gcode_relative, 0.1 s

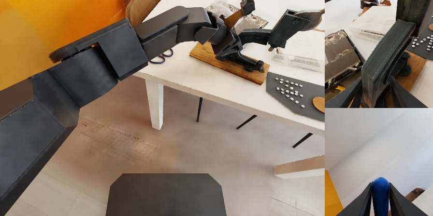R 502 -434 369, 55 -55 63, -12 -80 -59, 26. L 637 -222 79, 19 -86 -47, -98 -14 -13, 43. Base. Camera 218 23 383, 50 0 -87, 0 -100 0

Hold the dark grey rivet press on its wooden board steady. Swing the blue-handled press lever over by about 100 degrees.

T1 G91 G1 X-1.6 Y-1.2 Z-1.7 A0.4 B-0.9 C0.7 S24.1
T2 G91 G1 X0.0 Y0.4 Z0.0 A0.0 B0.0 C0.0 S35.5
